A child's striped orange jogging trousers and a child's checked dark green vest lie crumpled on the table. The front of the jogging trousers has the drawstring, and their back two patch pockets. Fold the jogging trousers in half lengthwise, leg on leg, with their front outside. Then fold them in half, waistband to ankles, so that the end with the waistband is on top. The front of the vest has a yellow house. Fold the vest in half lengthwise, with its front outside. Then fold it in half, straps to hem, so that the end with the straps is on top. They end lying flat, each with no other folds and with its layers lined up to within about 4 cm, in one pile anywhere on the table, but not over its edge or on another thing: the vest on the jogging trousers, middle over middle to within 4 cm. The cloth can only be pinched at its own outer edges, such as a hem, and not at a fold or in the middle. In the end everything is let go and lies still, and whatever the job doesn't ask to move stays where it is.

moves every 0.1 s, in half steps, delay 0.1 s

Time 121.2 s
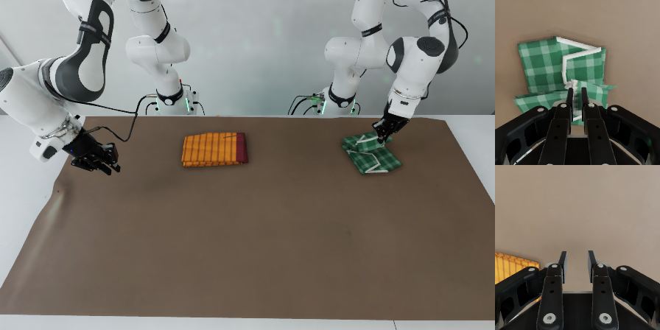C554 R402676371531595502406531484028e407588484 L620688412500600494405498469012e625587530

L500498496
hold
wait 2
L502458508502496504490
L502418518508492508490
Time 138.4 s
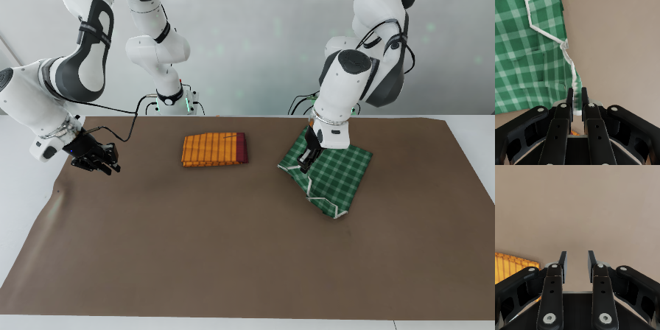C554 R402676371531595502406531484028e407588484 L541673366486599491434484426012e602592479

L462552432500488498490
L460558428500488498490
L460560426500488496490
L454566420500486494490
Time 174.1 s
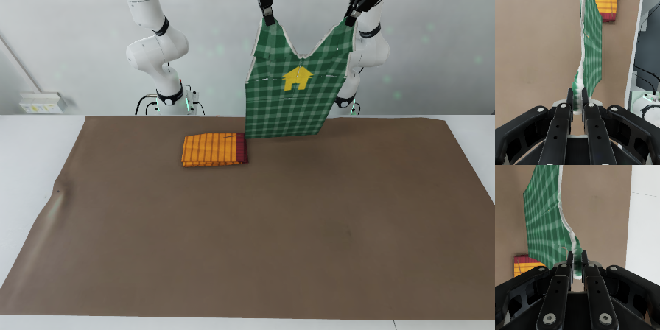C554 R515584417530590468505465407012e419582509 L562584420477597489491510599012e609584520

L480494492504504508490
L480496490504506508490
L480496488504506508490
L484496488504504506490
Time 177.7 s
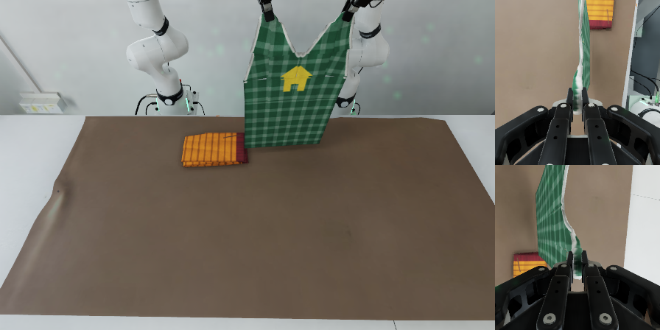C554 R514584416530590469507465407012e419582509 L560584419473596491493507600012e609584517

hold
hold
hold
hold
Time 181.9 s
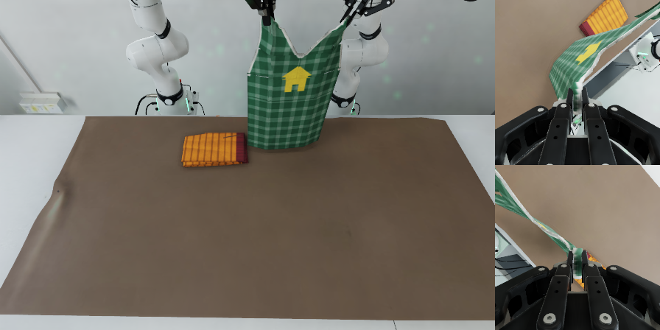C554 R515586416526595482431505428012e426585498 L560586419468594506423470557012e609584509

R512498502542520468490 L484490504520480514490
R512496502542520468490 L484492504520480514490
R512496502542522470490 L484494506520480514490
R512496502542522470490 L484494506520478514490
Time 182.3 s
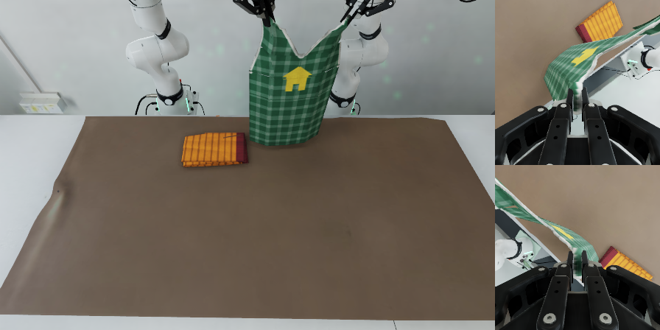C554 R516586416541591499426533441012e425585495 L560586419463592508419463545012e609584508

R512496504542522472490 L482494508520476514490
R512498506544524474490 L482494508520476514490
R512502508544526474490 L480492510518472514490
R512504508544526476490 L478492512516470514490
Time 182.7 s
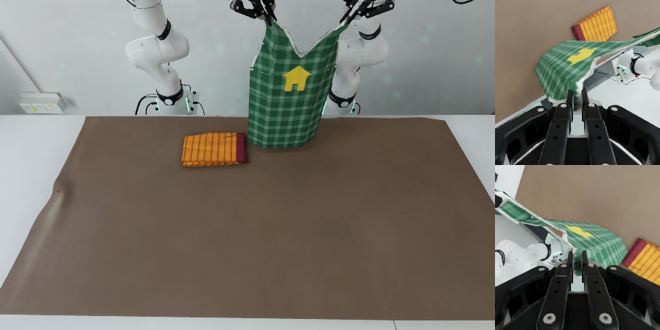C554 R517585416551585510425550457012e424585493 L559586418459591510416458534012e609584509

R514504512542530478490 L474492514514464516490
R516502514538536482490 L470492518512458518490
R524502520522542488490 L464494524506452518490
R528500526506546494490 L460496528502450520490
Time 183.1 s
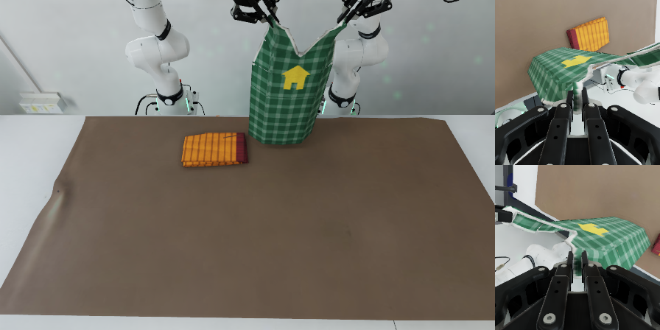C554 R519585416559579517424562479012e422585495 L557585418453588506414453517012e609584515

R534498536492548496490 L454496532496448520490
R534502542484550498490 L450498532492448522490
R532508538478546498490 L448502526486452522490
R524514530476540496490 L448504520486460522490
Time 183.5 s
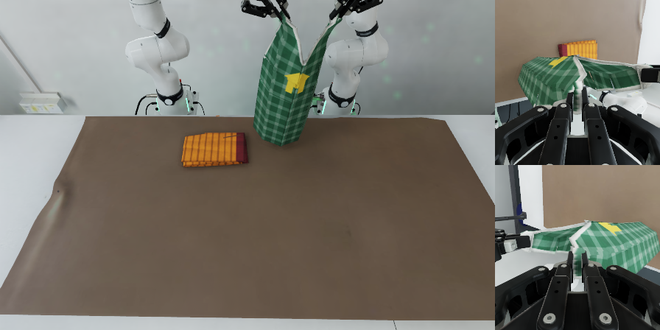C554 R527583419563578500422563494012e420583503 L551584420447584488416446499012e606586529

R516520520478534494490 L450506516486466520490
R510522510480528494490 L456506512488474518490
R506520506484524494490 L460502508490478516490
R504518504484522494490 L462500504492482516490
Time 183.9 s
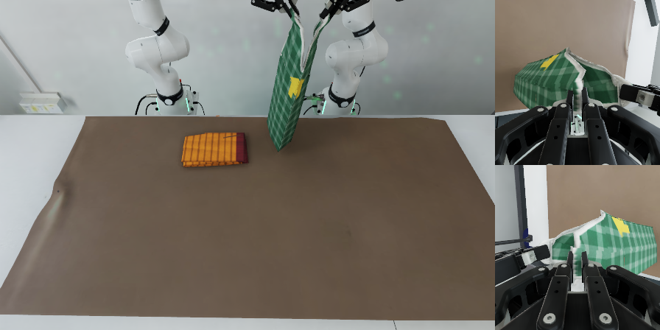C554 R532583421564575485424564498012e418582513 L547585422445579473419441493012e602591543

R504514504486520492490 L460496504492484516490
R504512504484520492490 L460494504492484516490
R500512506486518494490 L462492504494486516490
R492512506490514496490 L468492508498490512490
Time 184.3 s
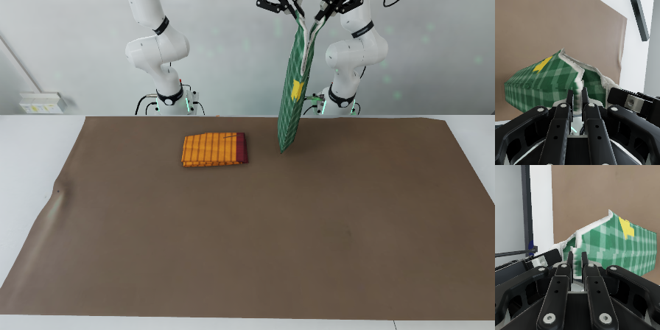C554 R535584421565572476426567500012e417582517 L544586421444575464423437491012e600594549

R488510506492510498490 L472492508502494510490
R484508502494508498490 L474490506504496510490
R484508500494508498490 L474488504504498510490
R484508500494508500490 L474486504504498510490
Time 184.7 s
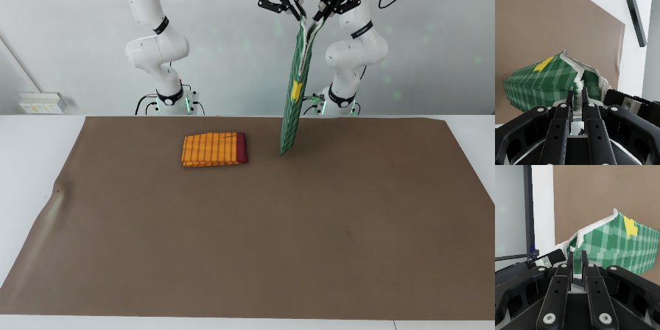C554 R535584421565572475426567500012e416582519 L544587421445574462423437490012e599595550

R484508502494508500490 L472486504504498510490
R484510504496508500490 L478488504502500508490
R488510504 L484490504
R492510502 L492490502
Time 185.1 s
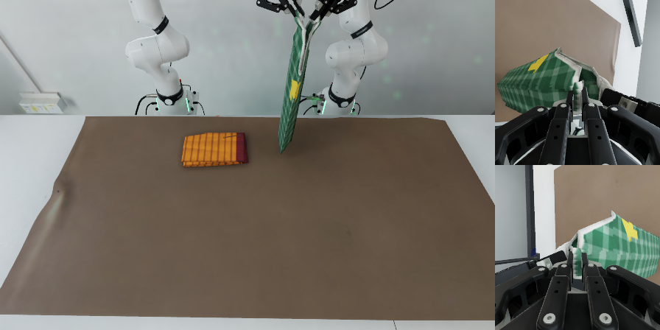C554 R534584421565570471427568500012e415582521 L541586422442572463425434489012e598595550

R496508498 L498492502
R500504496 L500494500
R502500494 L500496500
R504498496
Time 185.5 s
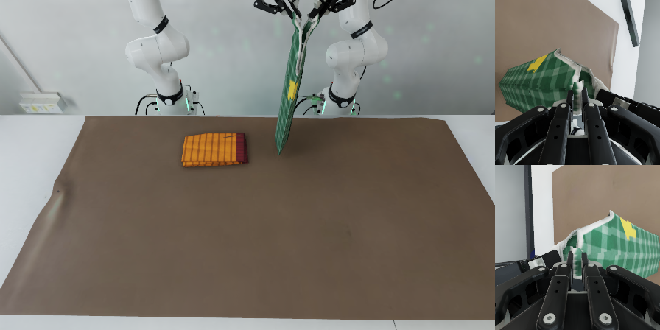C554 R533585421564571470426568501012e415583523 L541585422441572463426434489012e598595550

R506498498
R506498498
R506498498
R506496498
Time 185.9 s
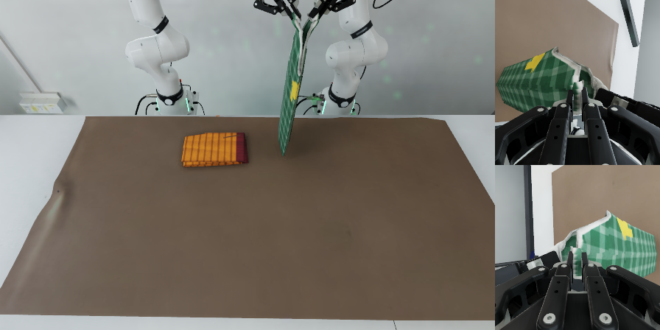C554 R533585421564571470426567501012e415583523 L541585422441572463426434489012e598595550

R504496498
R504496496
R504496496
R504496496
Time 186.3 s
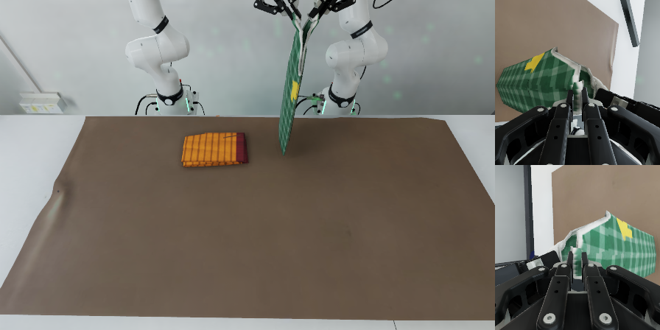C554 R533585421564571470426567501012e415583523 L541585422441572463426434489012e598595550

R506496498
R506498498
R506498498
R504500498
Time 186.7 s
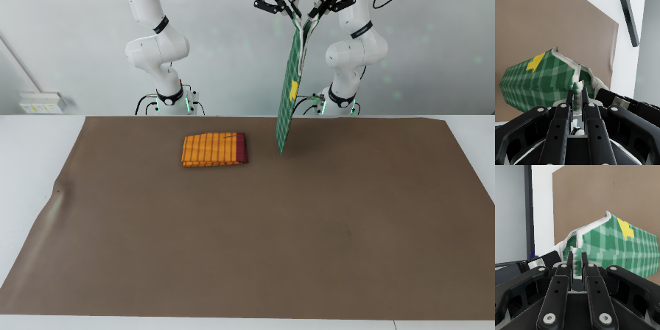C554 R533585421564571470426568501012e415583523 L541585422441572463426434489012e598595550

hold
hold
hold
hold
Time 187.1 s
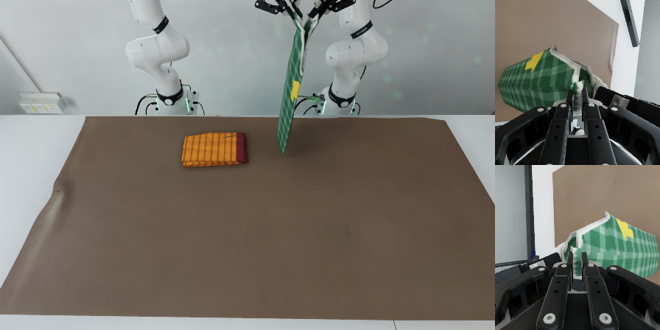C554 R533585421565570471426568501012e415583522 L541585422441572463426434489012e598595550

hold
hold
hold
hold
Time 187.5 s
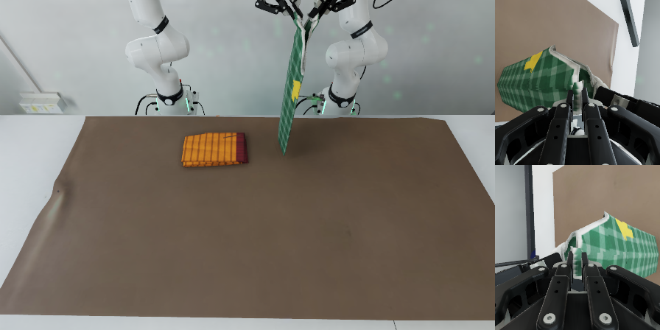C554 R534585421565570471426568501012e415583522 L541585422441572463426434489012e598595550

hold
hold
hold
hold
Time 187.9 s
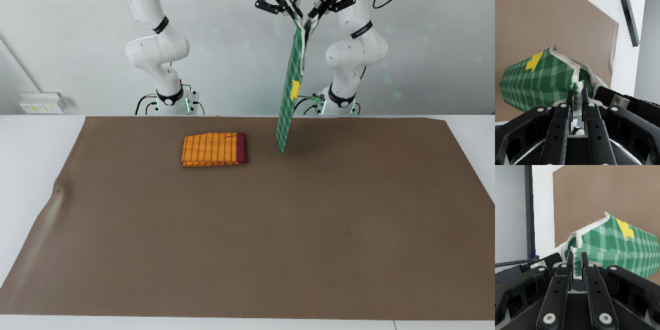C554 R534585421565571471426568501012e415583522 L541585422441572463426434489012e598595550

hold
hold
hold
hold
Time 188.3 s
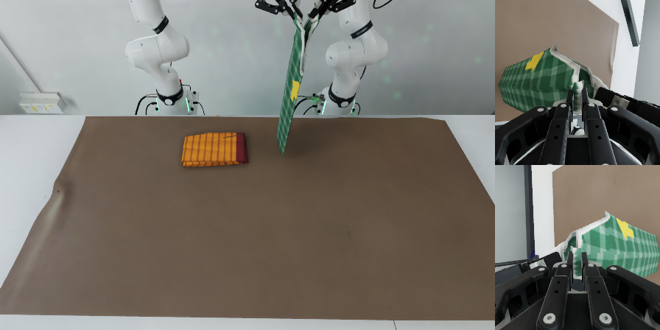C554 R534585421564571471426568501012e415583522 L541585422441572463426434489012e598595550

hold
hold
hold
hold
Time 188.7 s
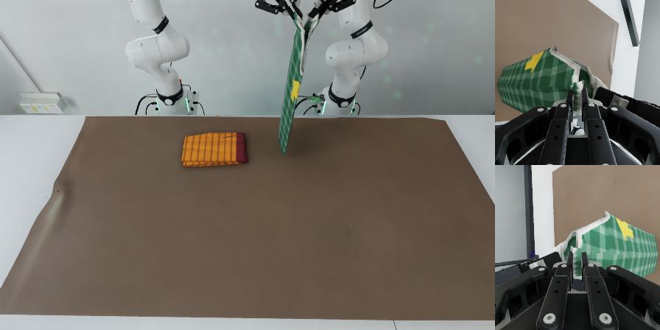C554 R534585421564571471426568501012e415583522 L541585422441572463426434489012e598595550

hold
hold
hold
hold
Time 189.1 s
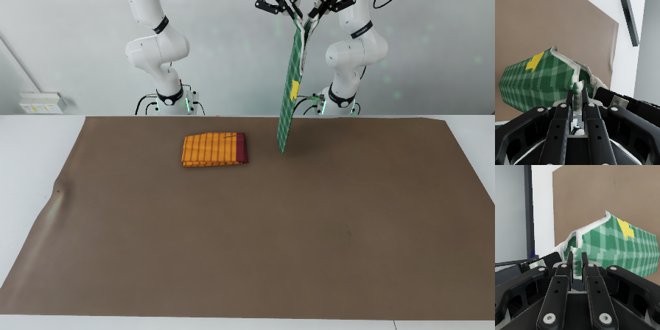C554 R534585421564571471426568501012e415583522 L541585422441572463426434489012e598595550

hold
hold
hold
hold
hold
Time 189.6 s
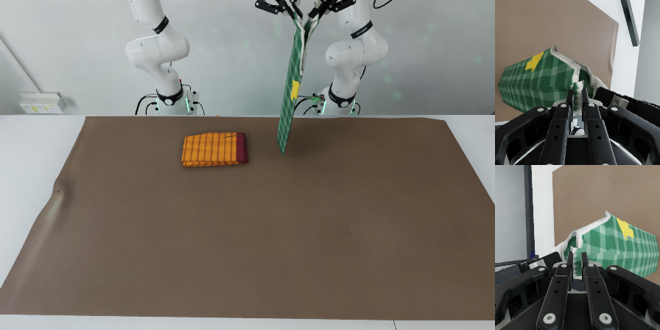C554 R534585421564571471426568501012e415583522 L541585422441572463426434489012e598595550

hold
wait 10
R490522498500498498490 L490520500500500504490
R480540498500498496490 L478538498500500506490
R456548496500498494490 L454546498500500508490
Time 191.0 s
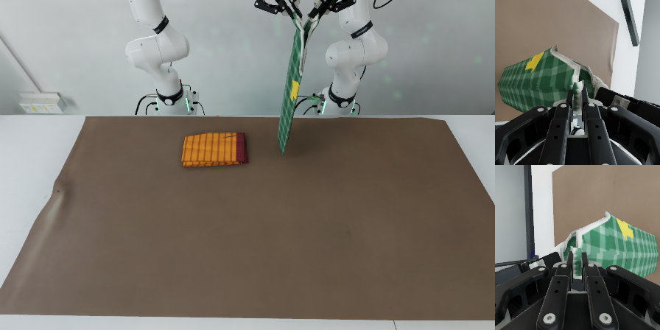C554 R532587420564571471426567502012e414583524 L540587422441572464426434489012e598595550

R440546498500498492490 L432548496498498510490
R422530500498498492490 L414536494496496508490
R410518504496498492490 L404526494496496506490
R406510506496498492490 L400516494496494506490
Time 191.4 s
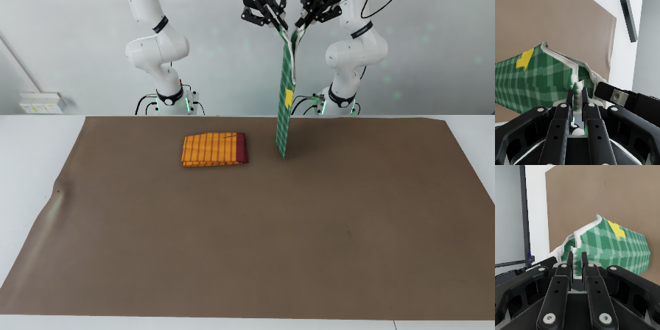C554 R520591418564571471426568503012e410584529 L528592422439571465427432491012e597596550

R406510510498496494490 L398510492498494506490
R436510514498496494490 L428504490500494506490
R438510512498494494490 L426500488500494506490
R436514510498494494490 L422498484500494506490
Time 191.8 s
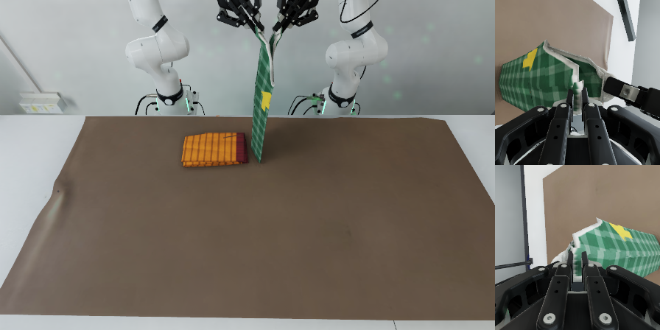C554 R508591418564570470427568503012e406585534 L518593422439570464427432491012e595595549

R450514510500494494490 L434498484500494506490
R440516508500494494490 L424504482500494506490
R434518510500494494490 L420510480500494506490
R446518510498494494490 L430508480500494506490
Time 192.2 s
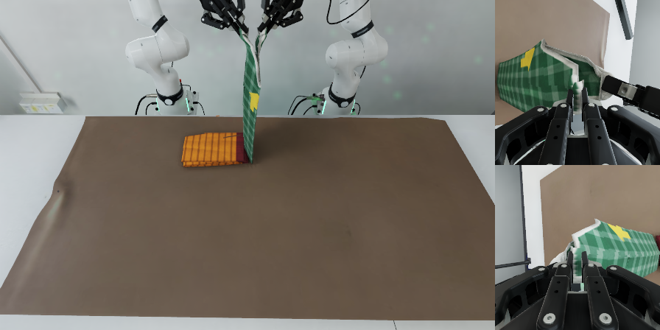C554 R498593417564571470427568503012e403586538 L507594422438570464428431491012e594594547

R438524510498494494490 L424516480500494506490
R434530512498494494490 L420522480500494506490
R442530512498494496490 L430520480500494506490
R438538512498494494490 L426530482500494506490
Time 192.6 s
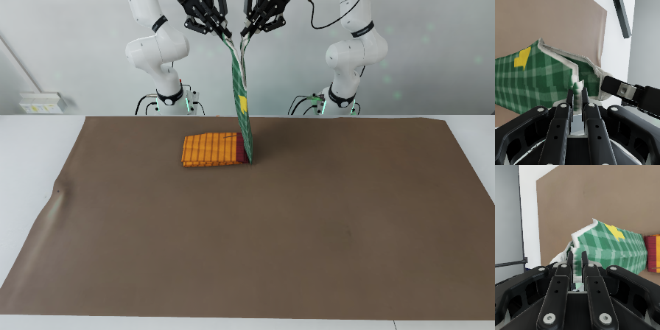C554 R486597417564571471427568503012e400588541 L495598422437569464428431491012e592594543

R436544512498496494490 L424536482500492506490
R440544510496496494490 L428538482500492506490
R436550512496496496490 L426544484500494506490
R434554512496496496490 L426550484500494506490
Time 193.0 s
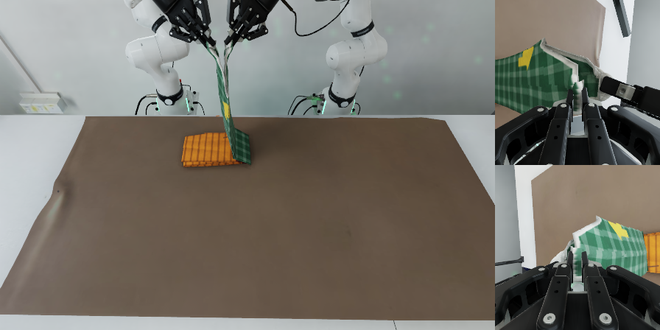C554 R476604417565571472427568503012e397590545 L484605422437569464429430491012e589593541

R434556512496496496490 L428550484500494506490
R432560512 L426556484500494506490
R432564512 L426558486500494504490
R432564512 L426560486500494504490
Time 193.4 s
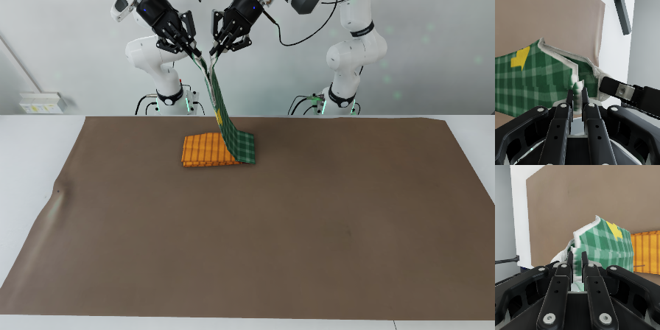C554 R467611417565571472427568503012e395592549 L475612422437569464429430492012e586594538

R430566512 L426560486502494504490
R430566512494498498490 L426562484502492504490
R430564512 L428560484500492506490
R428566512494500502490 L428562482500494504490
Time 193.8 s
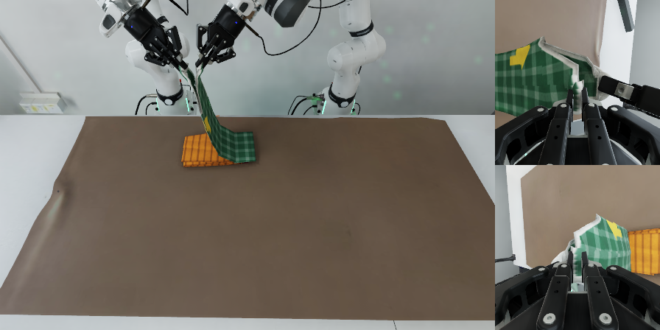C554 R456621418566570473428569503012e393594552 L464622422437569464429430491012e581594534

R428566512494500502490 L428564484500494504490
R428566512494500504490 L430564484502494504490
R428566512494498502490 L430566484502494506490
R428568510494498504490 L430568484500494506490
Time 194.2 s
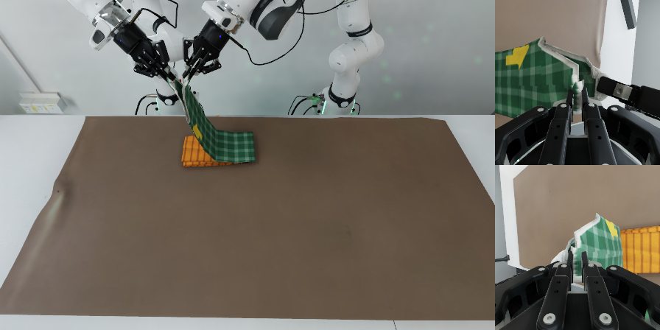C554 R444632418565571473427568503012e393596555 L452632423436569464429430492012e575597530

R430566510494498504490 L432570482500494504490
R430566510494498504490 L432572482500492502490
R430566510494500504490 L432574478498492502490
R434562510492500502490 L436574474496490500490
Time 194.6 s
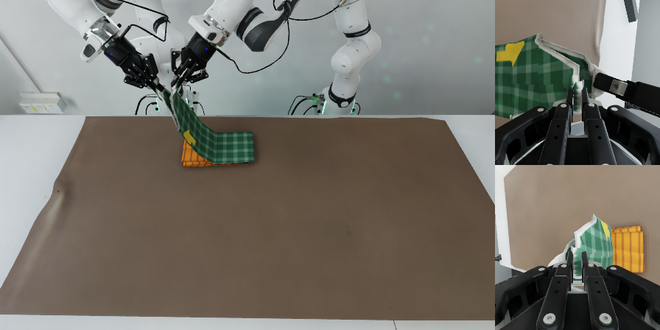C554 R435641419564572474426567503012e393597556 L442639425435568467430429491012e569599527

R450546510492500502490 L454564470494488500490
R458538508492500502490 L460564468494488498490
R464530506492500504490 L464560466494488498490
R466528504492500504490 L466556468494488498490
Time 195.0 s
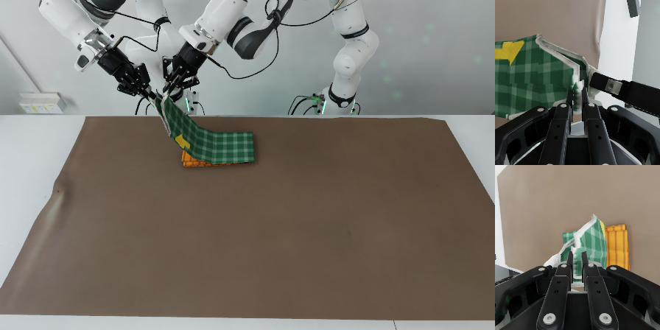C554 R428648420564572474426567503012e393597557 L436646425434568468430429491012e564603525

R468526502492500502490 L470552466494488500490
R472522500492500502490 L476548466494488500490
R474520500492500502490 L480546466494488500490
R476518498492500504490 L482544466494488500490
